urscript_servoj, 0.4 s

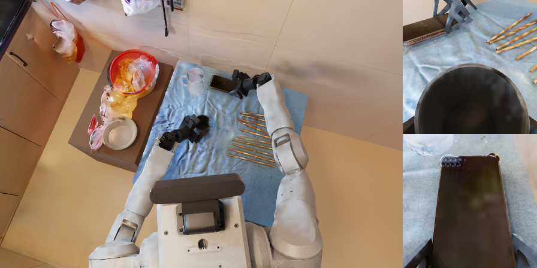R joints -40 -21 29 36 3 -1 60, 758 -224 29, 31 66 -68, 90 -43 -1, 81. L joints 3 17 -27 -97 0 26 34, 537 -38 97, 46 -75 -48, -85 -53 1, 78. Camera 78 -6 1330, 32 -2 -95, -10 -99 -1
servoj([-0.6999, -0.3706, 0.5134, 0.6256, 0.0446, -0.0210, 1.0463]) # right
rq_move(25) # right
servoj([0.0460, 0.2898, -0.4671, -1.6843, 0.0004, 0.4492, 0.5999]) # left
rq_move(33) # left

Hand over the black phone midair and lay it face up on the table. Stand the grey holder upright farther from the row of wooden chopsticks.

servoj([-0.6998, -0.3704, 0.5073, 0.6205, 0.0365, -0.0068, 1.0472]) # right
rq_move(142) # right
rq_move(147) # left
